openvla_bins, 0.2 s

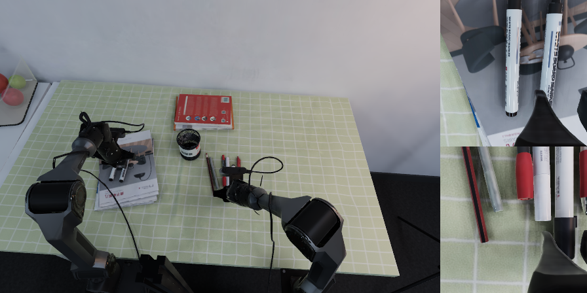R 48 172 947, -2 21 98, 100 2 1, 27. L -357 63 939, 0 49 87, 100 6 -3, 29. Camera 910, 2 -55 -83

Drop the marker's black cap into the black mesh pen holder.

128 129 130 128 128 128 71 128 128 128 128 128 128 77
